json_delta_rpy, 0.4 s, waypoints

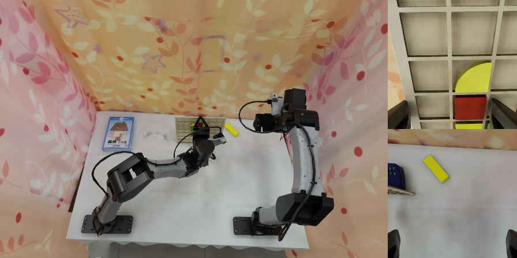R 350 -324 268, 46 12 -88, 5 -99 -10, 92. L 393 -67 186, 100 0 -10, -10 0 -100, 69. Camera -87 -22 991, 49 -2 -87, 1 -100 3

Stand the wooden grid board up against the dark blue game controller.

{"right": {"position": {"x": 0.4, "y": -0.3, "z": 0.5}, "rotation": {"roll": 0.0, "pitch": 0.2, "yaw": 0.3}}, "left": {"rotation": {"roll": 0.4, "pitch": -0.4, "yaw": 0.4}, "grip": 0.63}}
